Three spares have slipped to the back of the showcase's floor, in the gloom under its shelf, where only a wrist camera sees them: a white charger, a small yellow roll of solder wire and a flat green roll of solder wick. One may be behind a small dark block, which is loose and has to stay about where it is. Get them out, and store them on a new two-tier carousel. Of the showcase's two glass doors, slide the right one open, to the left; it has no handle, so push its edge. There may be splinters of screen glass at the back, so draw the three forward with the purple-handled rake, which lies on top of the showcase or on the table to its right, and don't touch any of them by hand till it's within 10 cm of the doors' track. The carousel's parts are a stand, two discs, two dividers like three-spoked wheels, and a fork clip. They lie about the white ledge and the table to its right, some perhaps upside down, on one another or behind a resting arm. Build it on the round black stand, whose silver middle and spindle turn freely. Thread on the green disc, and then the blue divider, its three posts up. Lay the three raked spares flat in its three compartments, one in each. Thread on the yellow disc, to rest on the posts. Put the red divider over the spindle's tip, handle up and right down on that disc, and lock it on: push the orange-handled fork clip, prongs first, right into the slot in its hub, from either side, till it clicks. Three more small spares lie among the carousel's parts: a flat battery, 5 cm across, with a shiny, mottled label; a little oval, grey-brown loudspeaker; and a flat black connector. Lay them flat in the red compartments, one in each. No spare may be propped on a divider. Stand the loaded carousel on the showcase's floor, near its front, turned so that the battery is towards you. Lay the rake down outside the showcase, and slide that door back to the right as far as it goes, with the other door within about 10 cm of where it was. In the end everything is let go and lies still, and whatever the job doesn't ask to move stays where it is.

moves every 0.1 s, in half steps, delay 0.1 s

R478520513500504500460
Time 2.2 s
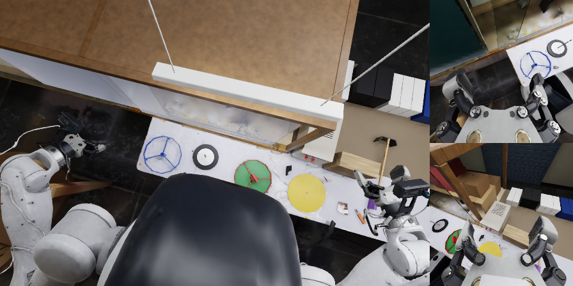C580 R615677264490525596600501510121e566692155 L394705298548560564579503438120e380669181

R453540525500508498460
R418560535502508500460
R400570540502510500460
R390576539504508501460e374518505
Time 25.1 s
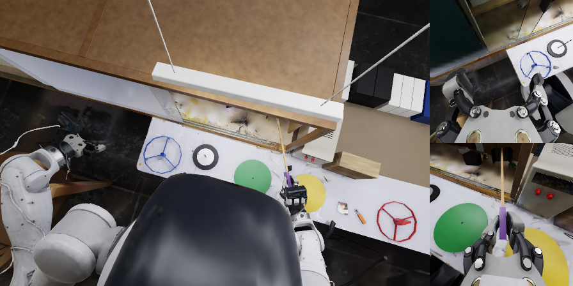C580 R566742264495533594600495507013e561680139 L394705298548560564579503438120e380669181

R455498627499538506490
R454500625495538509490
R465500602491532509490
R472496578491528509490
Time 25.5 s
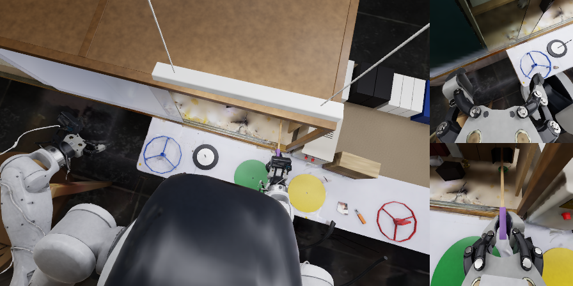C580 R560744284517538591598498482013e548694151 L394705298548560564579503438120e380669181

R488496542495516505490
R491494519
hold
hold
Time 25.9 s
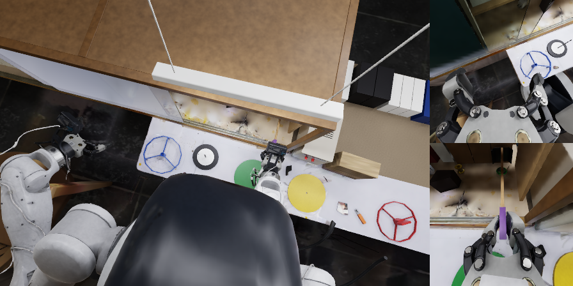C580 R558743292525542588596500473013e541699160 L394705298548560564579503438120e380669181

hold
R501500504498498500490
R499502506494498501490
R501500506492500501490
R501494508494500503490
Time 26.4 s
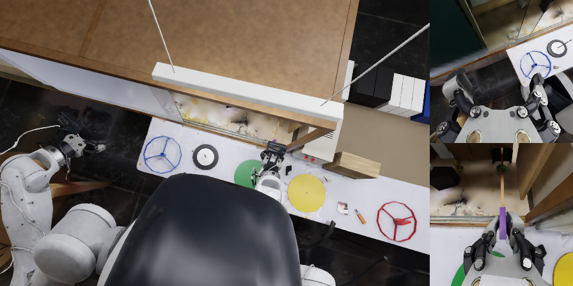C580 R558744292524546586596499473013e542700161 L394705298548560564579503438120e380669181

R499492506
R499492504498500500490
R500496498
R497496496
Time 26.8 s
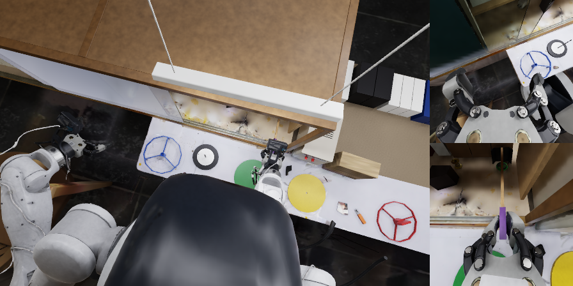C580 R558744293524548585596500473013e542700161 L394705298548560564579503438120e380669181

R493500479
R489500463
R486502443498496500490
R485500433498494500490
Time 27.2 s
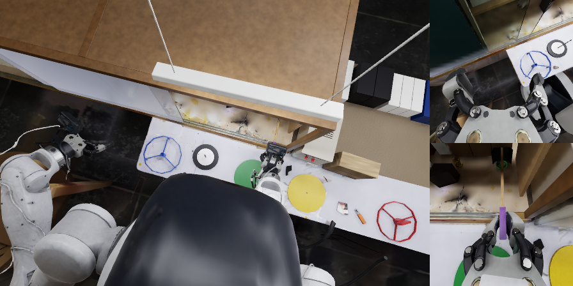C580 R556743288524548585596500473013e541698157 L394705298548560564579503438120e380669181

R484502425498492502490
R483502422500492502490
R485502417500492500490
R485504417498492500490
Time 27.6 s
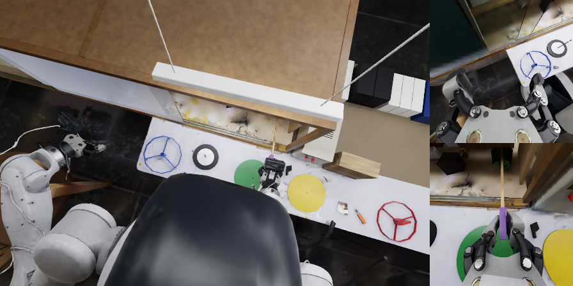C580 R553743272518547586598500479013e543688143 L394705298548560564579503438120e380669181

R485504417498492500490
R483502420498490500490
R483502418498490500490
R485502419498492500490
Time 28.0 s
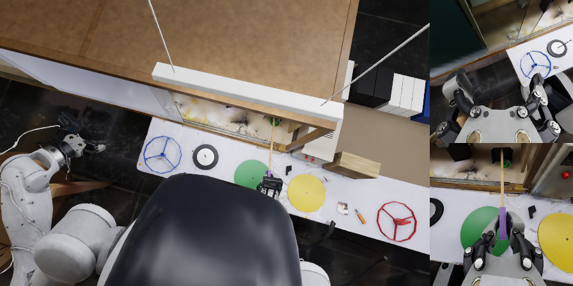C580 R550743258514547587599500484013e545678133 L394705298548560564579503438120e380669181

R486504429498494500490
R488502443498494500490
R494500469
R499500490
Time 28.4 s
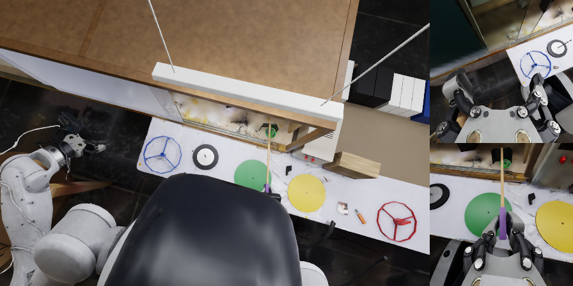C580 R548744246510548587599500489013e546668126 L394705298548560564579503438120e380669181

hold
hold
R499496506
R500492512
R500480512
